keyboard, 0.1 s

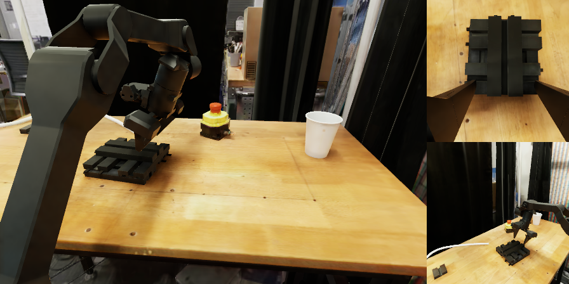R -151 247 529, -40 91 9, 23 1 97, 86. Camera 325, 0 43 90, 100 -1 0

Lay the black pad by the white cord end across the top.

> f1 x1
